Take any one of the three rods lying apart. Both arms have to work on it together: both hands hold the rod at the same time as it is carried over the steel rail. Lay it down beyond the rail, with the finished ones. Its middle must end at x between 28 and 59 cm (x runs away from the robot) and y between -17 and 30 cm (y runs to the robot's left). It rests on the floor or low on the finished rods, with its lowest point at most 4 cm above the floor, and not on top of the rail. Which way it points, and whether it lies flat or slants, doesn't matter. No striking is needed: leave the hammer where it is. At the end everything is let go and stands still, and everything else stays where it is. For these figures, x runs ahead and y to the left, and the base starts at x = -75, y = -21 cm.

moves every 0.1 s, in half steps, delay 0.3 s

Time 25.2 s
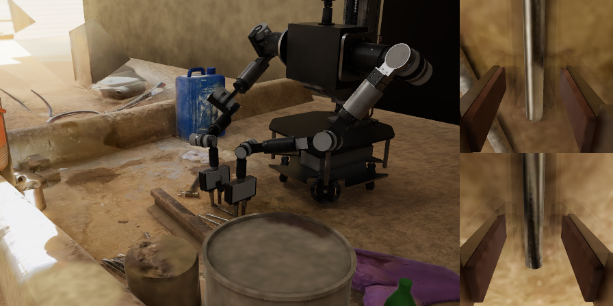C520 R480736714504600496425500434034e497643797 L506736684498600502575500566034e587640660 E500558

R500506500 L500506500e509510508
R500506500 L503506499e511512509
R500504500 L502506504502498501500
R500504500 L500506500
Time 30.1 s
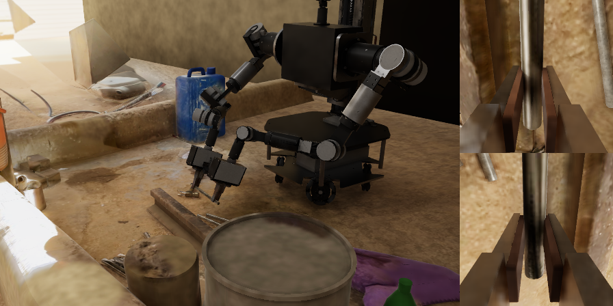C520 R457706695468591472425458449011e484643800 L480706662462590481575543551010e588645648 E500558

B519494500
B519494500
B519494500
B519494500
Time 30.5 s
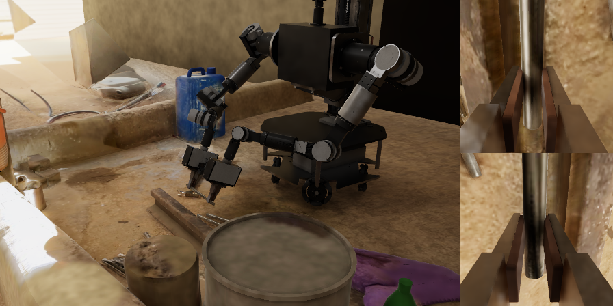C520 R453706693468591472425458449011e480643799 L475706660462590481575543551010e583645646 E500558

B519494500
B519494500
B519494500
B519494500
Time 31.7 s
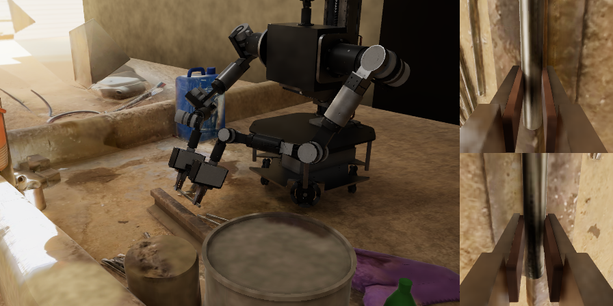C520 R439706689468591472425458449011e466643794 L461706655462590481575543551010e570645641 E500558

B519494500
B519494500
B519494500
B519494500
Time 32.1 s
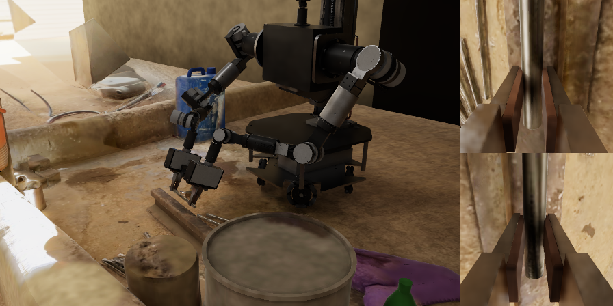C520 R435706687468591472425458449011e462643792 L457706654462590481575543551010e566645640 E500558

B519494500
B519495500
B519495500
B519494500
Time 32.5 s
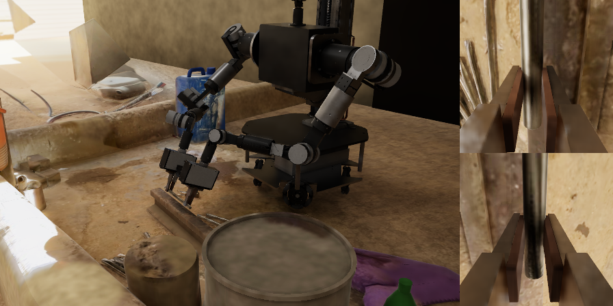C520 R430706685468591472425458449011e457643791 L452706652462590481575543551010e561645638 E500558

B519494500
B519494500
B519494500
B519494500
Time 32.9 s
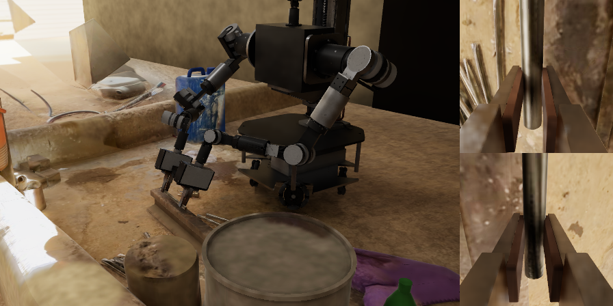C520 R425706684468591472425458449011e453643789 L448706650462590481575543551010e556645637 E500558

B519494500
B519494500
B519494500
B519494500
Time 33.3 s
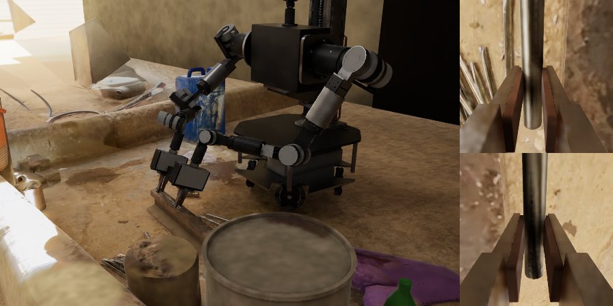C520 R421706682468591472425458449011e448643787 L443706649462590481575543551010e551645635 E500558

B519494500
B519494500
B519494500
B519494500
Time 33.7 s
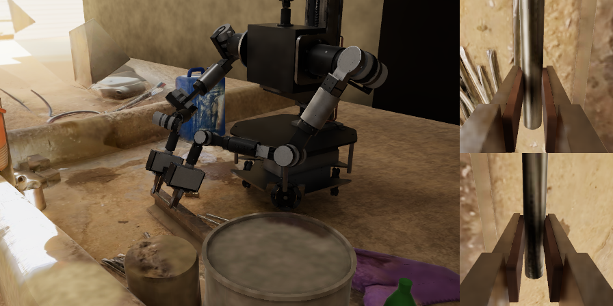C520 R416706681468591472425458449011e444643786 L439706647462590481575543551010e547645633 E500558

B519494500
B519494500
B519494500
B519494500
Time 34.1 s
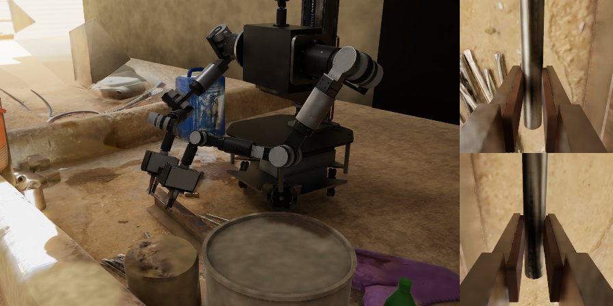C520 R412706679468591472425458449011e439643784 L434706646462590481575543551010e542645632 E500558

B519494500
B519494500
B519494500
B519494500
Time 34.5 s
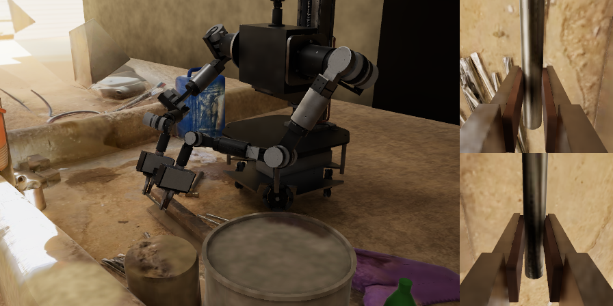C520 R408706678468591472425458449011e435643783 L430706644462590481575543551010e538645630 E500558

B519494500
B519494500
B519494500
B518494500
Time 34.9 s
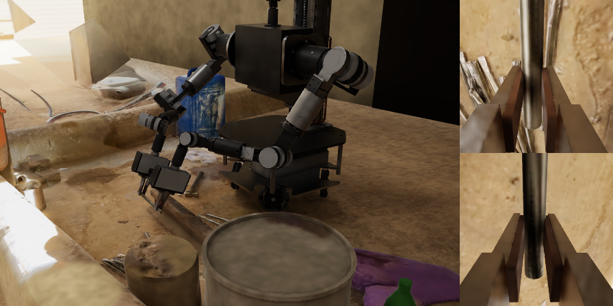C520 R403706676468591472425458449011e430643781 L425706642462590481575543551010e533645629 E500558

B518494500
B518495500
B519495500
B519494499
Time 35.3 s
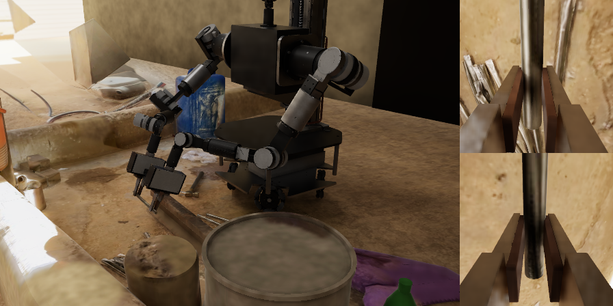C520 R398706674468591472425458449011e425643779 L421706641462590481575543551010e529645627 E500558

B514495499
B510496500
B505498500
hold
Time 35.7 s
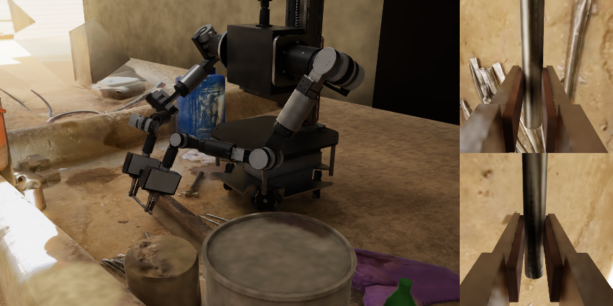C520 R394706673468591472425458449011e421643778 L416706639462590481575543551010e525645625 E500558

hold
hold
hold
R497510498 L495510497
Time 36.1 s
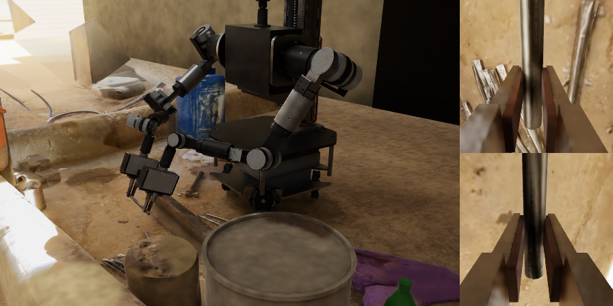C520 R392706672468591472425458449011e420643777 L415706639462590481575543551010e523645625 E500558

R492522495 L492522495
R492526495 L492526495
R493526493 L491524496
R492524495 L492524495e496502517
R492524495 L490526493e497502519
R492526495 L492528497
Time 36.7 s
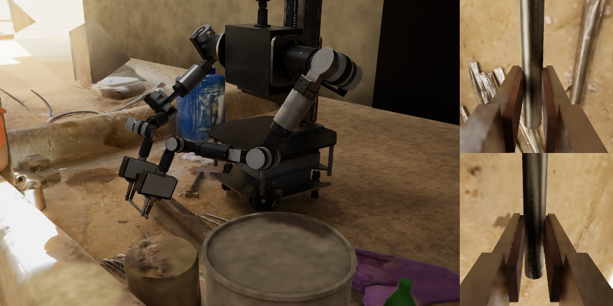C520 R391710671468591472425458449011e420643776 L413710638462590481575543551011e522645626 E500558

R494526494 L494526498
R496526495 L495526497
R495526497 L493526496
R493526496 L493526496
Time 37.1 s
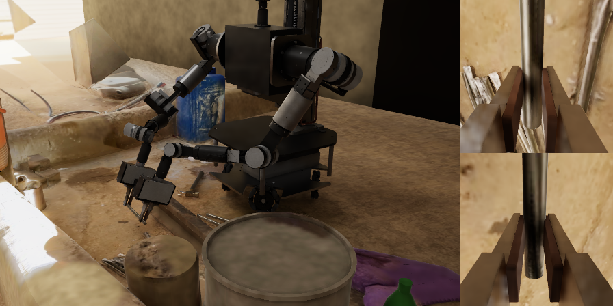C520 R389716670468591472425458449011e422643775 L411716637462590481575543551010e521644628 E500558

R494526494 L495526497
R498516496 L497516498
R500514500 L498514499
R498520499 L497520501
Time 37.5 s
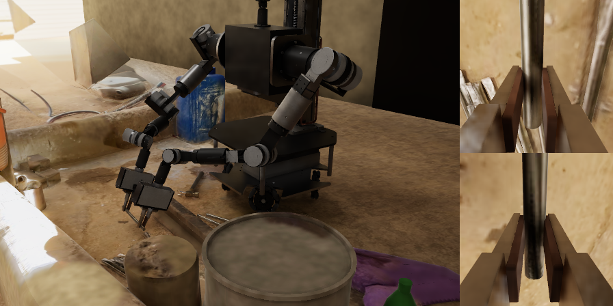C520 R387721669468591472425458449011e423643773 L410722636462590481575543551010e520644629 E500558

R499520497 L498520499
R499518497 L498518499
R498518499 L498518499
R499516497 L498516499
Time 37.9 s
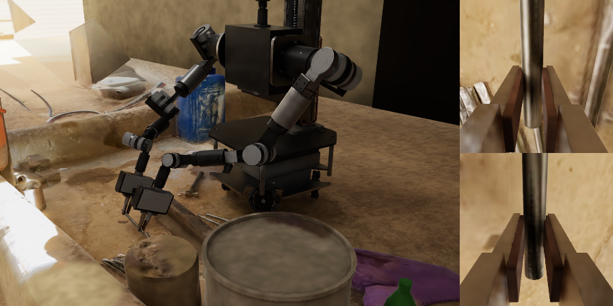C520 R387725669468591472425458449011e424642772 L409725635462590481575543551011e519643630 E500558

R499514497e514502493 L498514499
R498512499 L497512501
R501512498 L498512499
R501510498 L498510499
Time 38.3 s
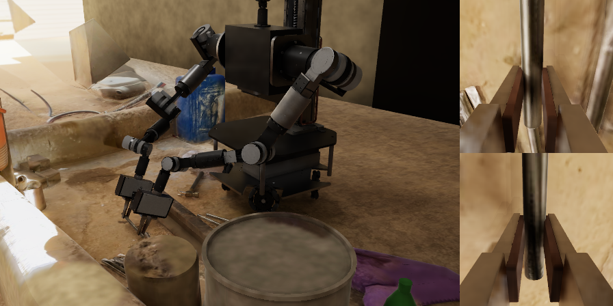C520 R386729668468591472425458449011e426642770 L409729635462590481575543551010e518642631 E500558

R501508498 L500508500
R501506498 L500508500
R501506498 L500508500
R501508498 L500506500
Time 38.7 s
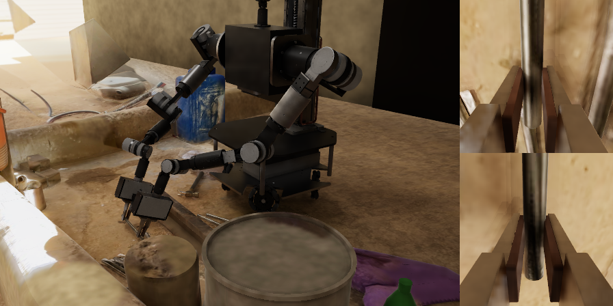C520 R386731668468591472425458450011e427642769 L408731635462590481575543550011e517641632 E500558

R500506500 L499506502
R500504500 L499506502
R499506497 L500504500
R501506498 L500504500
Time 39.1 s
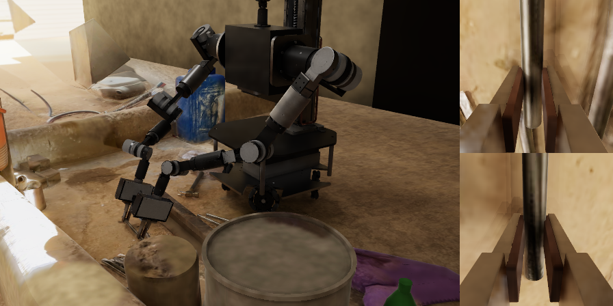C520 R386733668468591472425458450011e428642769 L408733635462590481575543551010e517641632 E500558

R500504500 L499506502
R500504500 L499506502
R501504498 L500504500
R501506498 L500504500
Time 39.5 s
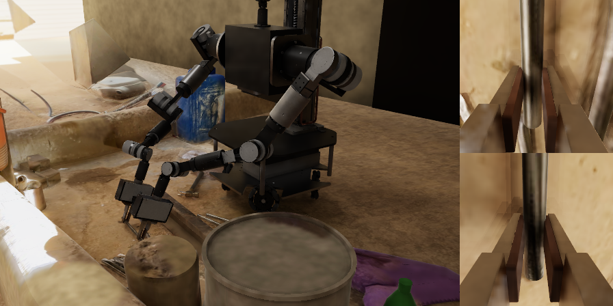C520 R386734668468591472425458449011e428642768 L408734635462590481575543551011e516641633 E500558

R501506498 L500506500
hold
R500502500 L499502502
R500504500 L497504501
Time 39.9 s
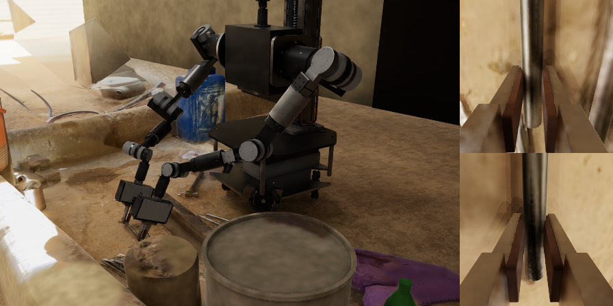C520 R386735668468591472425458450011e429642768 L408735635462590481575543551011e516640633 E500558

R501504498 L498504499
hold
hold
hold
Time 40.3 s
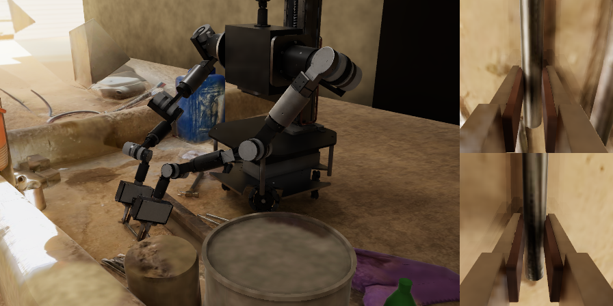C520 R386736668468591472425458450011e429642768 L408736635462590481575543550011e516640634 E500558

hold
R500500500500500500514 L499500502500500500514
R500500500500500500512 L500500500500500500512
hold
hold
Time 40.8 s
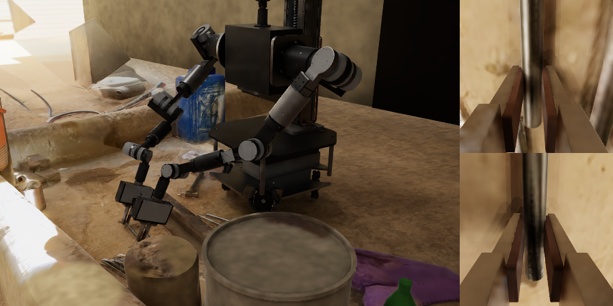C520 R386736668468591472425458450014e429642767 L408736635462590481575542551014e515640634 E500558

hold
hold
R503490502 L503490502
R507478504 L507478504
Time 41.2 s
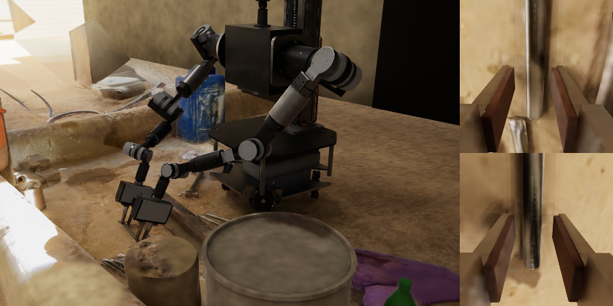C520 R386736668468591472425458450023e429642768 L408735635462590481575543551023e516640634 E500558

R509460508 L511462509
R511446509 L514446511
R512432510500500500527 L515432510500500500527
R513424509500500500528 L515424510500500500527
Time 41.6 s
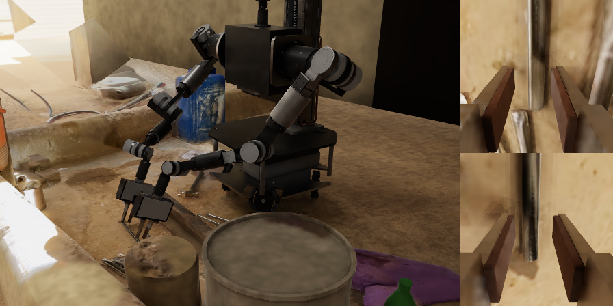C520 R387731669468591472425458449023e428643770 L409732636462590481575542551023e518642632 E500558

R513420509499500502509 L512418510500500500508
R512420508 L511420509
R506440506 L507442507
R503460502 L504462505
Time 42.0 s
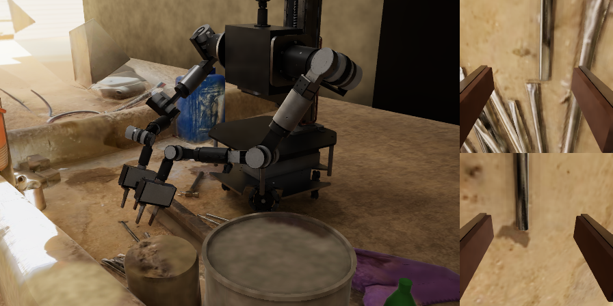C520 R391716671468591473425458449050e424644775 L412716638462591480575542551049e522645629 E500558

R502482501 L501482503
L499496502
hold
hold
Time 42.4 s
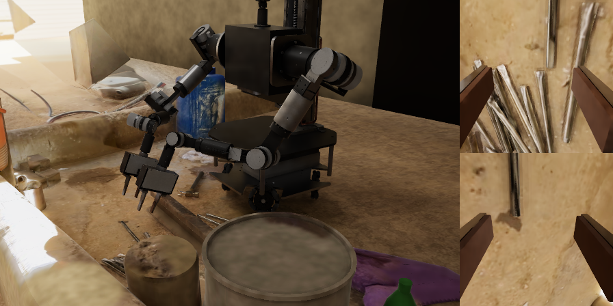C520 R392705672468590472425458449050e421644777 L414705639462591481575542551049e523645627 E500558

hold
hold
hold
hold
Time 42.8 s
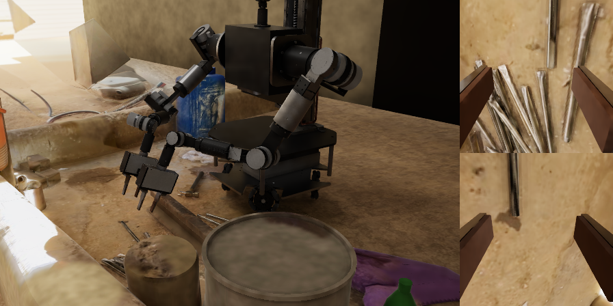C520 R392704672468590472425458449050e421644777 L414705639462591481575542551049e522645627 E500558

hold
hold
hold
hold
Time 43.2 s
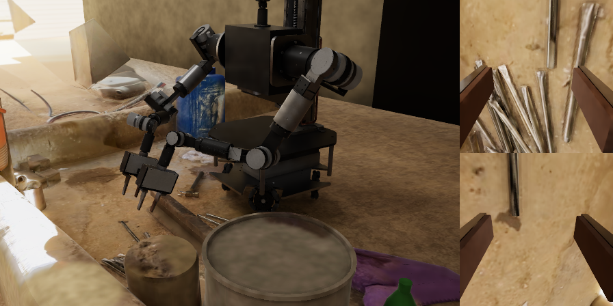C520 R392704672468590472425458449050e421644777 L414704639462591481575542551049e522645627 E500558

hold
hold
hold
hold
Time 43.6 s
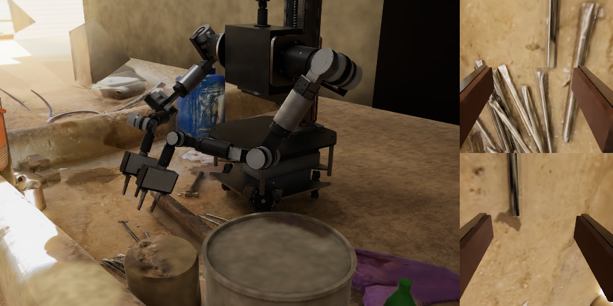C520 R392704672468590472425458449050e421644777 L414704639462591481575542551049e522645627 E500558

done
